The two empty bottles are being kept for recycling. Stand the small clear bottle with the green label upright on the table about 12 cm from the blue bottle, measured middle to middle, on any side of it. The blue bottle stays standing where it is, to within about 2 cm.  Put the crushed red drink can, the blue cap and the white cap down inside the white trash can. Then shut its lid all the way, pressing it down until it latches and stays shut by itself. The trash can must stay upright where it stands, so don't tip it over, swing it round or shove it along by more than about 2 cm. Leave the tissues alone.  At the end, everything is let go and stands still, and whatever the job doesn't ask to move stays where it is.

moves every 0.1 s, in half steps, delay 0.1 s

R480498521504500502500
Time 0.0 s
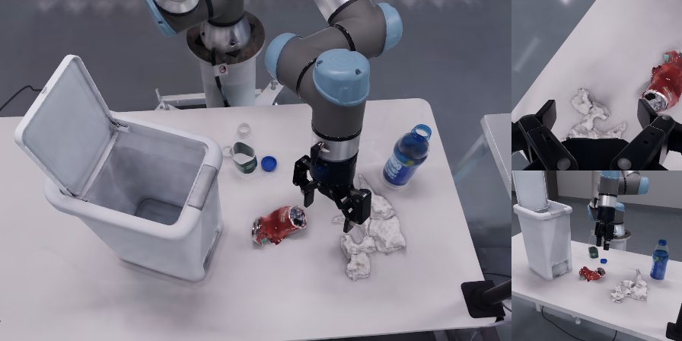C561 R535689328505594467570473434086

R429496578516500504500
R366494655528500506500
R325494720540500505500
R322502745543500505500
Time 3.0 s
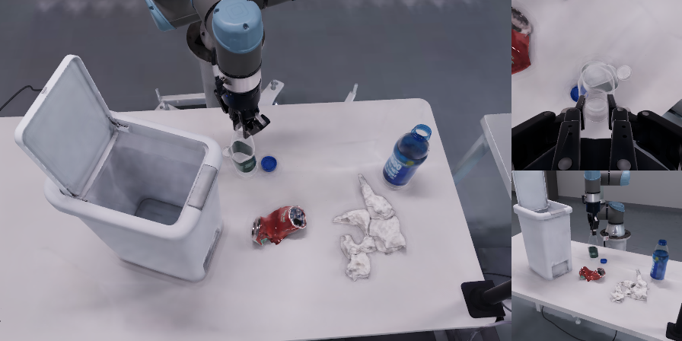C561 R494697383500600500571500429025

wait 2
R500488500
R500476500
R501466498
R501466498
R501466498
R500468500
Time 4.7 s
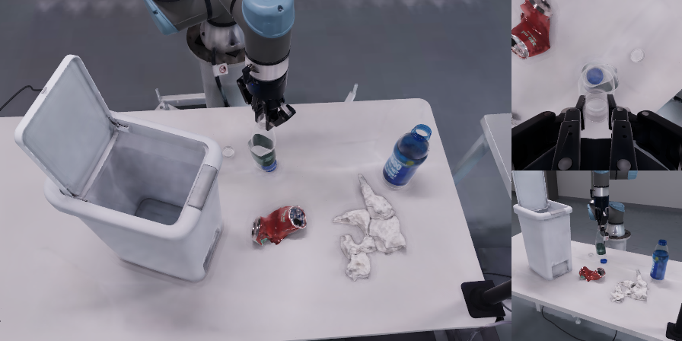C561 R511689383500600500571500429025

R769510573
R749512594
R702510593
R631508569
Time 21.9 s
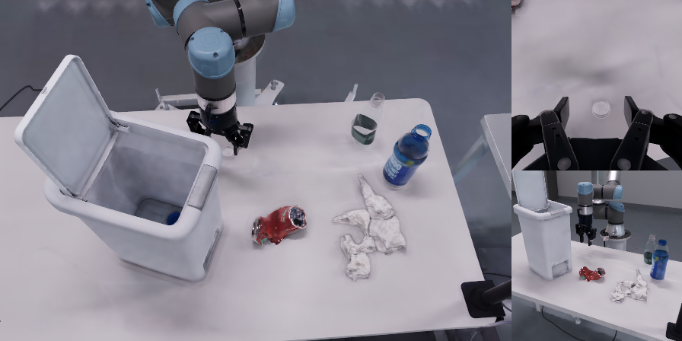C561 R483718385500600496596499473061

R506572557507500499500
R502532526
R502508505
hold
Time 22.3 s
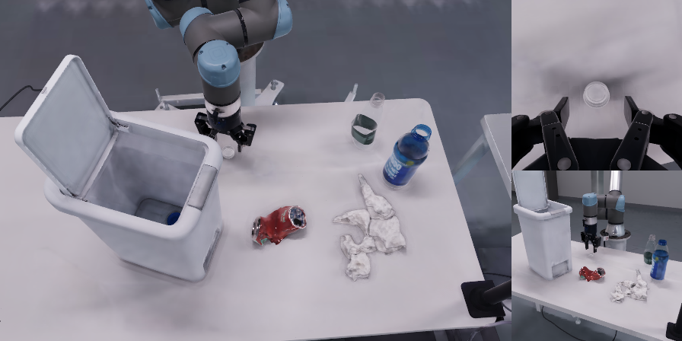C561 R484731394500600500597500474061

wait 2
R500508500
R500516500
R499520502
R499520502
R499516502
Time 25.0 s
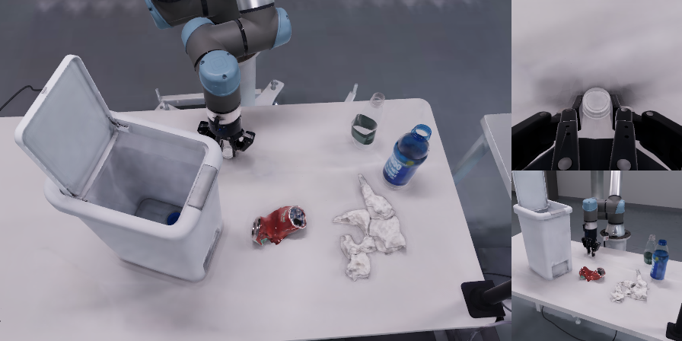C561 R484737394500600500597500474031

R500474500
R500484500
R500496500
hold
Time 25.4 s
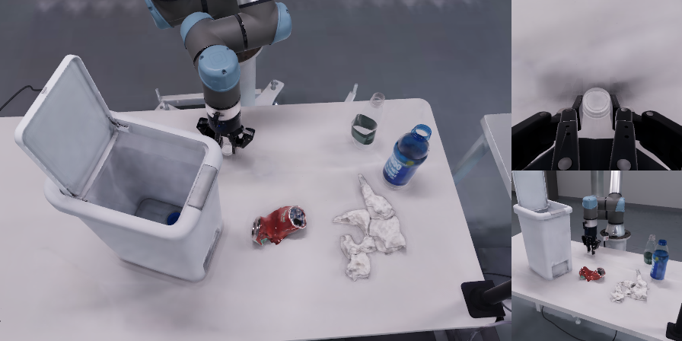C561 R484734395500600500597500474031

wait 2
R501488489
R500460466497504501490
R496418435494508499490
R490372409491512500490
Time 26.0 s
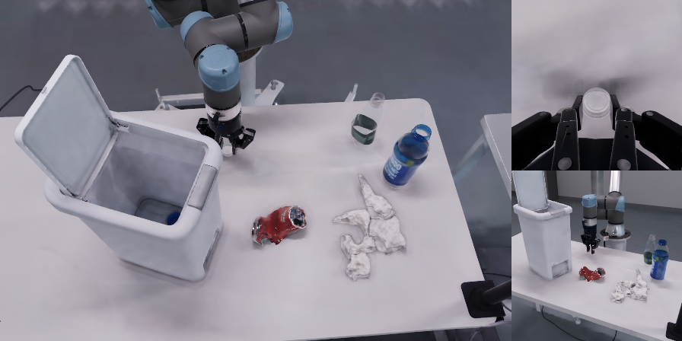C561 R484730391500600500596500473031

R480330397489514499490
R468296402488518501490
R455276418488520498490
R446268440488520498490
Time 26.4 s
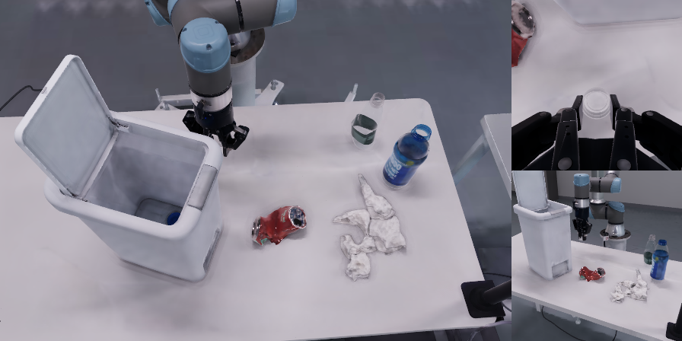C561 R480699374500600493593497464031

R442278465488516498490
R444302486488514501490
R453344502491512500490
R468398506496508500490
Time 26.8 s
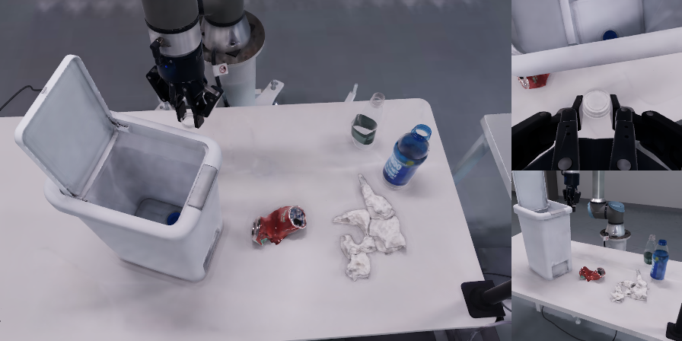C561 R471661367500599486589494455031

R486454506
R495488502
hold
hold
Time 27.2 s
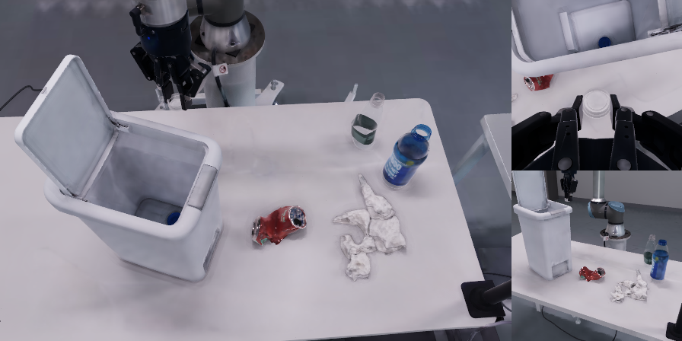C561 R468652368500599485588493453031

hold
R498494492
R489474469506502501490
R476454442511502501490
R464442422517502502490
R458446421518502500490
R461456432516502499490
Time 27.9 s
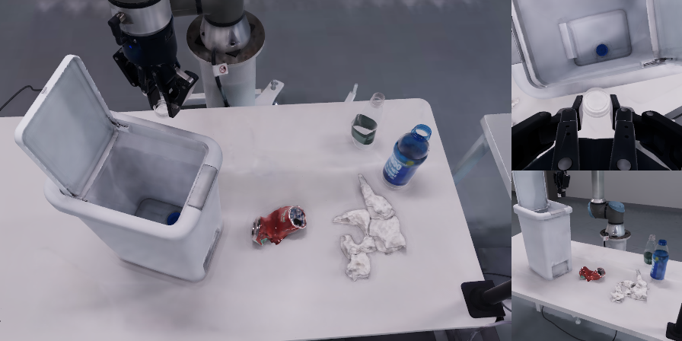C561 R463644358499600492587497452031

R471474457512502499490
R487488482
R496498495
hold
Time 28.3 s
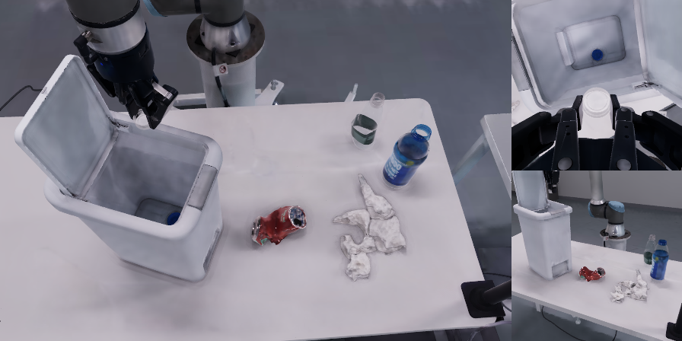C561 R459639351499600498587500451031

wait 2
R500544487504500500490
R497654462517502502490
R494790452531502505490
R494730468525502504490
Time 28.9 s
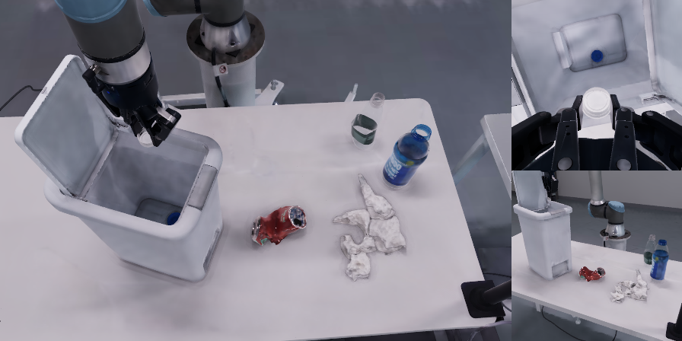C561 R459655347498600504587504450031

R491754495528502503490
R490750519528502503490
R490722524525502504490
R492626523514500503490
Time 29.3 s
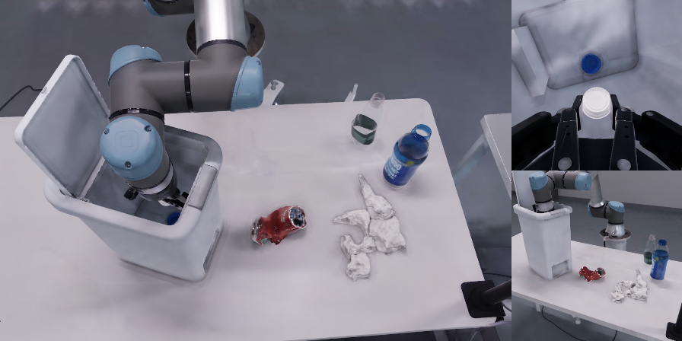C561 R457704346496597522586515451031

R497542510
R498532508
hold
hold
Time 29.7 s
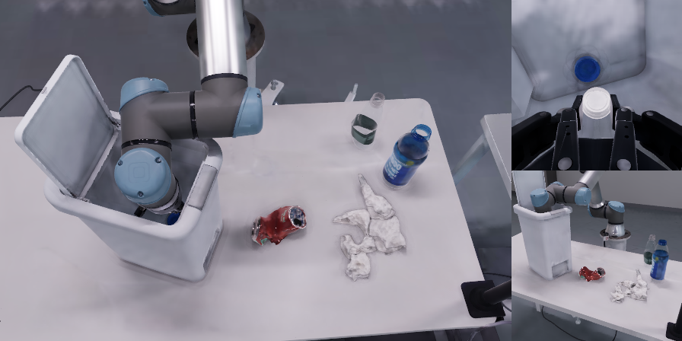C561 R456714348495596526586518452031

hold
R500496500500500500530
R500496500500500500530
R500496500500500500530
R501496498500500500522
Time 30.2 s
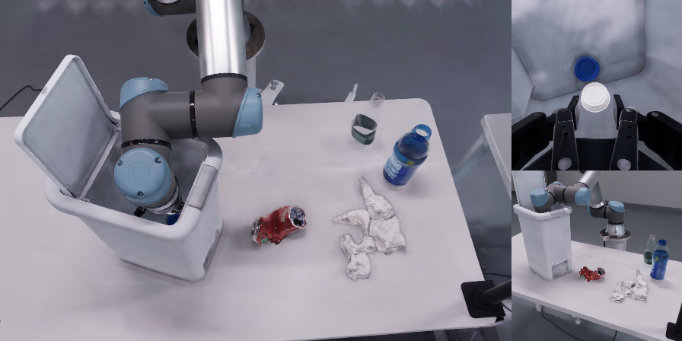C561 R456714348495596526586518452045

R501496498500500500510
hold
hold
hold
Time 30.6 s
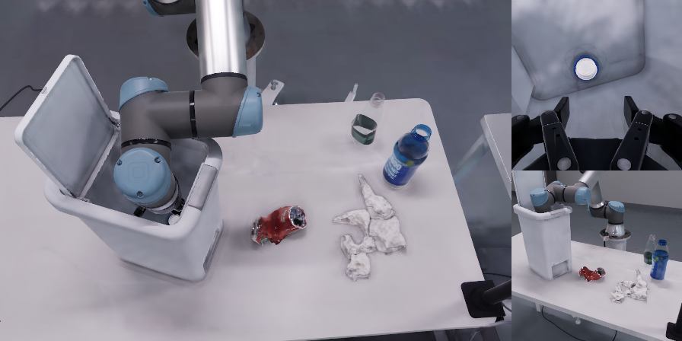C561 R456713348495596526586518452061

hold
R505422482489502499500
R512246465466508496500
R512262468469506495500
R514184499461508493500
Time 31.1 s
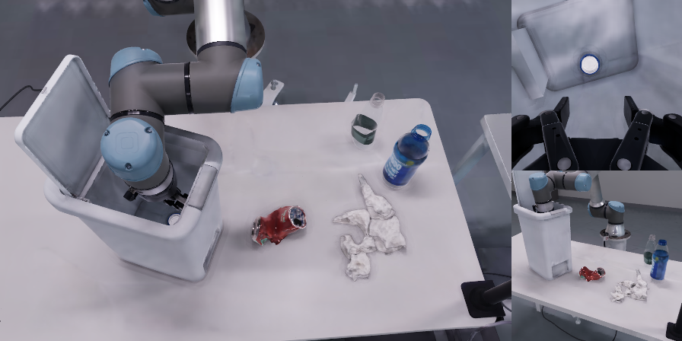C561 R457690344496599516585511448061

R508246527469506495500
R506278523472506497500
R502440513494502499500
hold
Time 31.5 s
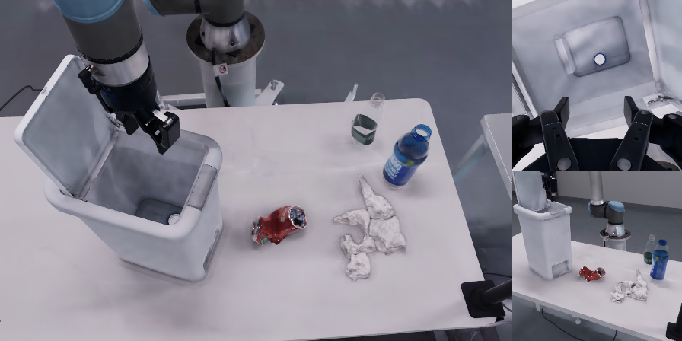C561 R459649346500600498583500444061

hold
hold
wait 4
R522500505496502503500
R578500523490502506500
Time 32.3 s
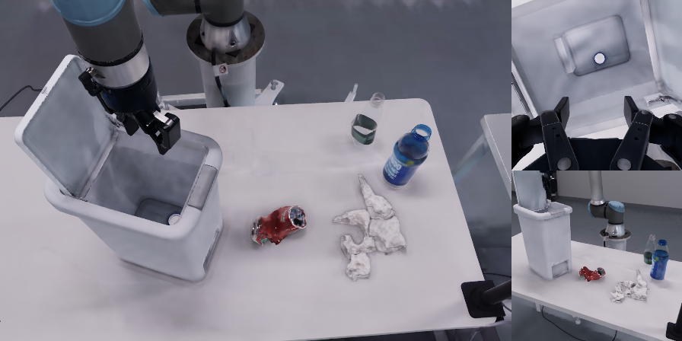C561 R459649346500600499583500444061

R644502549482504509500
R678504574477506508500
R664508580477508506500
R611508563480506503500
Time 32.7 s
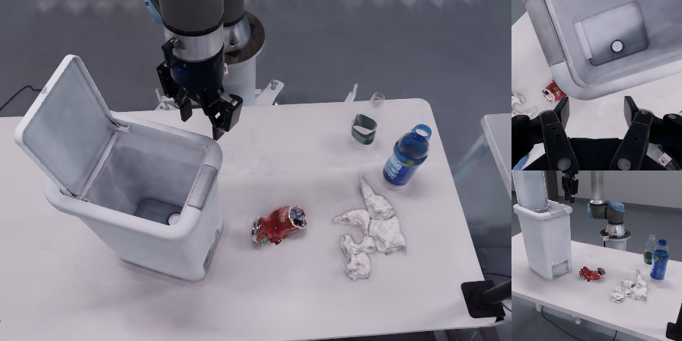C561 R483650355495599489581498442061

R549504531490502502500
R511500508
hold
hold
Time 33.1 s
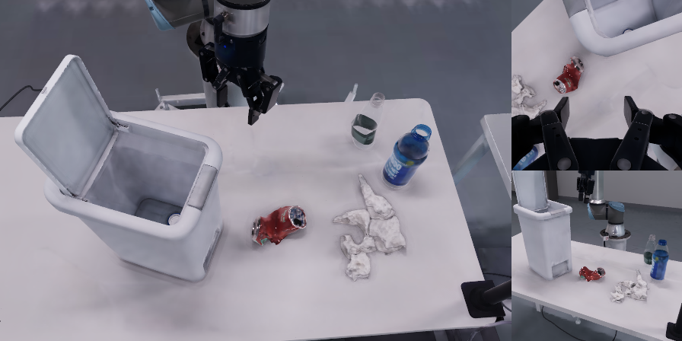C561 R493651361493598483580495441061

hold
R508530484501506498500
R533608447505522496500
R558716408511544492500
R570804397516558491500
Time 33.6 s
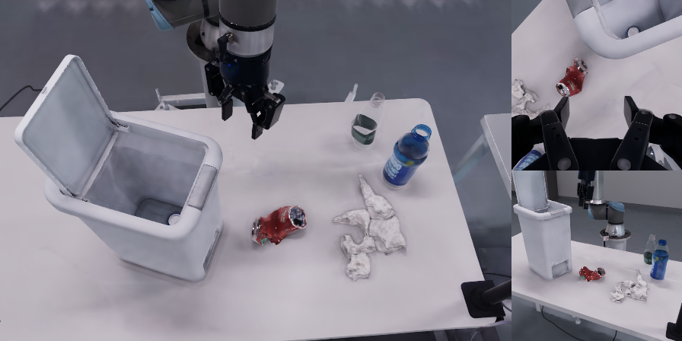C561 R497662355494599485575494434061

R544716438513540493500
R532718460512540495500
R523706478511540497500
R523718483511540497500
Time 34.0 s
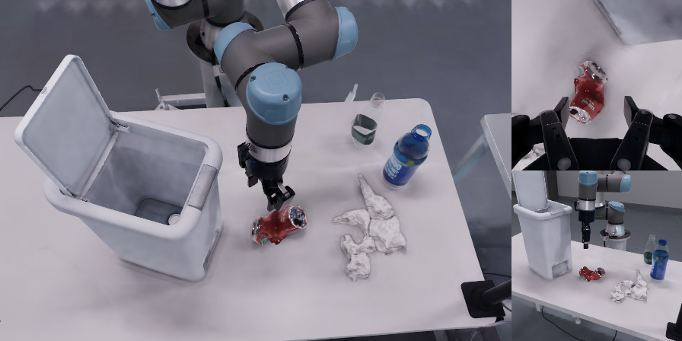C561 R505704343495600494553497416061

R510602498505518498500
R501526503
hold
hold
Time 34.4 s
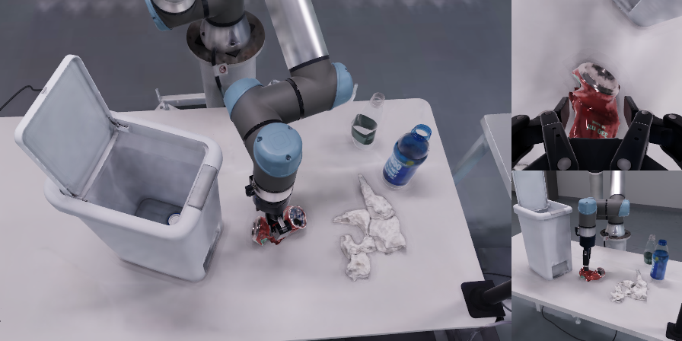C561 R508724342496600498542500409061

hold
R497508501500500500522
R496516500500500500522
R496526498500500500521
R498532499500500500507
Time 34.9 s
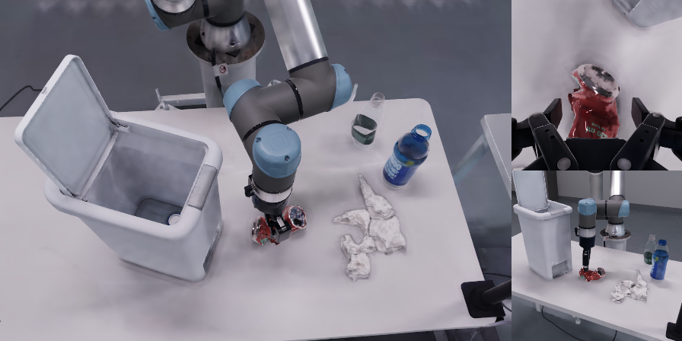C561 R507726342496600498542500409079

R500534500
R500530500
R500528500
R500524500
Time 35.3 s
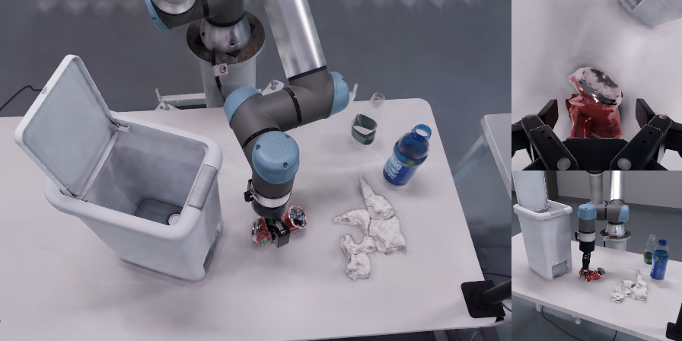C561 R507731342496600498542500409083

R499522502
R499520502
R499520502
R500518500
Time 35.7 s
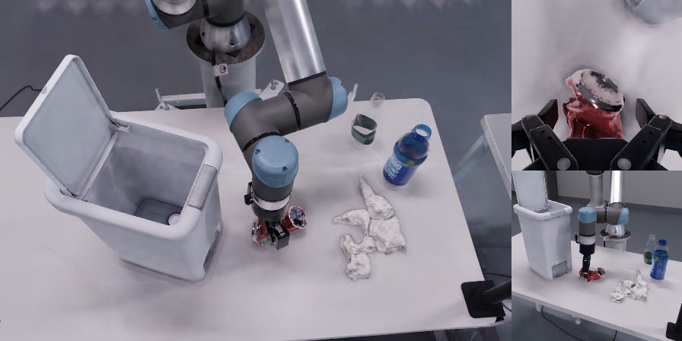C561 R507734342496600498542500409083

R500516500
R500514500
R500512500
R500510500
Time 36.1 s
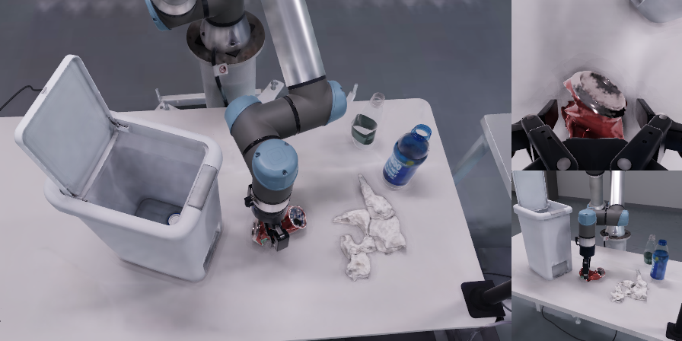C561 R507737342496600498542500409083

R499508502
R499506502500500500460
R499504502500500500460
R500502500500500500460
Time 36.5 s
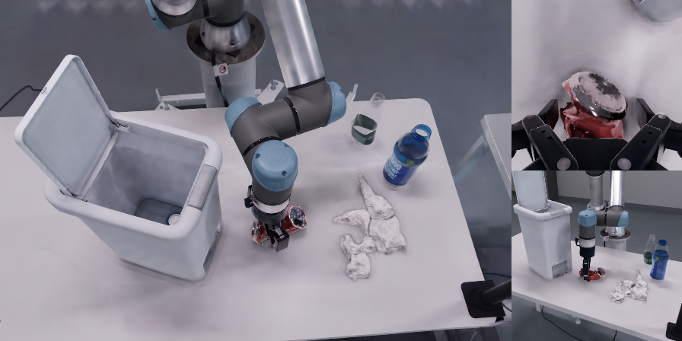C561 R507738342496600498542500409074

R500502500500500500460
R500502500502500501460
R500502500502500501460
R500502500500500500460
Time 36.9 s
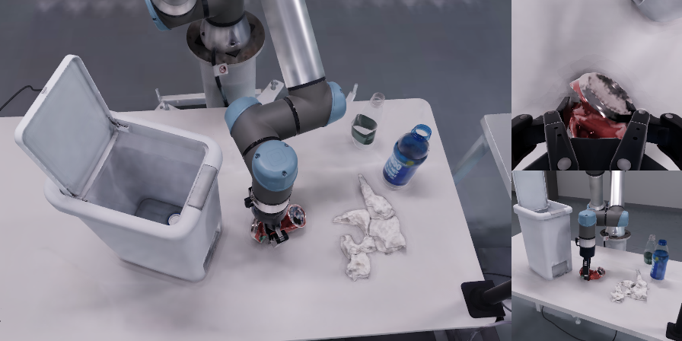C561 R507737342496600498542500409057

hold
hold
R499504502
R499504502
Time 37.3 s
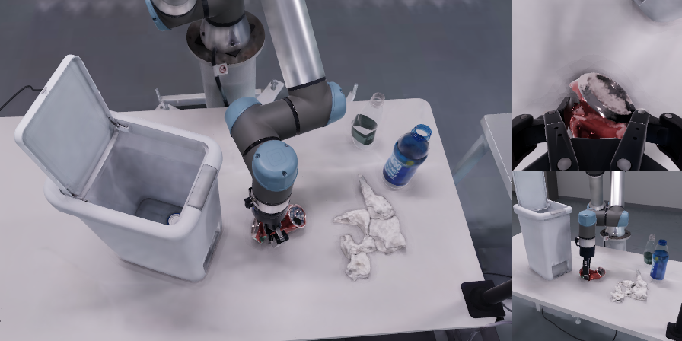C561 R507737342496600497542499409056

R499492502
R499480502
R499476502
R500484500500500500460
R500494500500500500460
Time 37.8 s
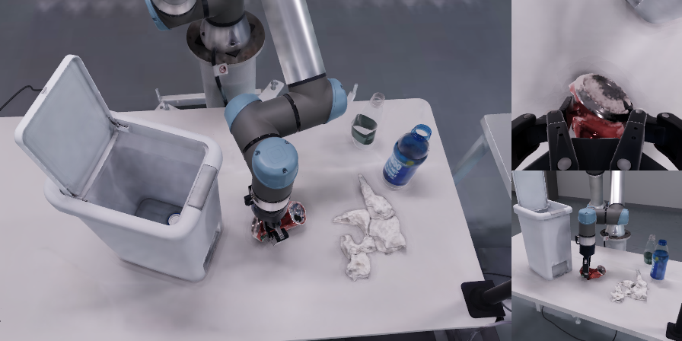C561 R507735342496600498542500409053

R501498498500500500460
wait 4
R501450480493498501490
R501322439478494499490
R492156412460486499490
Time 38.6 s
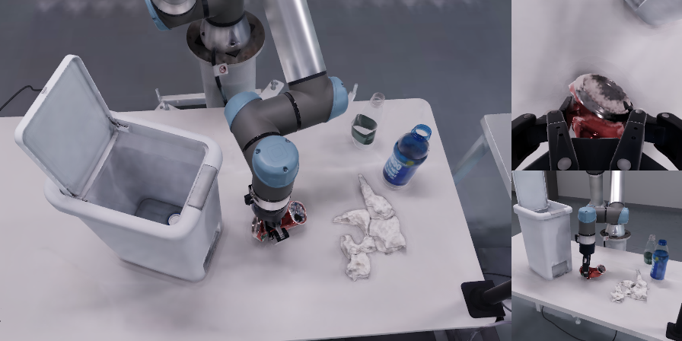C561 R507729340496600496543498410053

R491222436469490499490
R472186472465488502490
R456188506465490502490
R462220507468490501490
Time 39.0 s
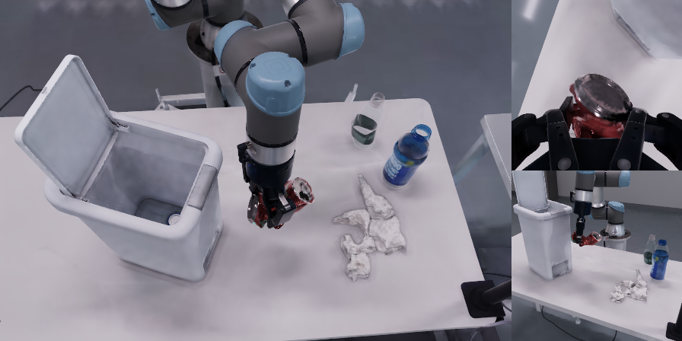C561 R504675330496597474549479416053

R470338518482496500490
R489448508
R492456507
hold
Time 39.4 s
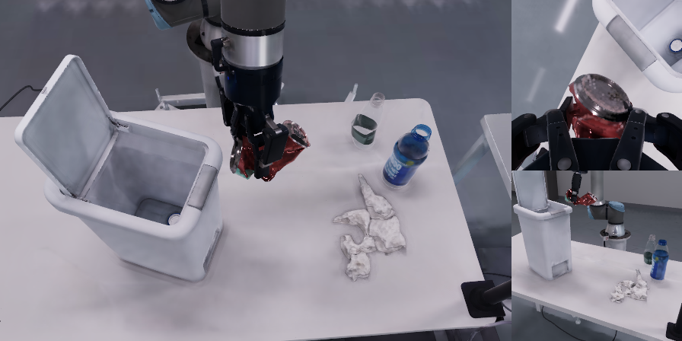C561 R500644332498593463552469420052

hold
hold
hold
R471496498498500504490
R402488498497498510490
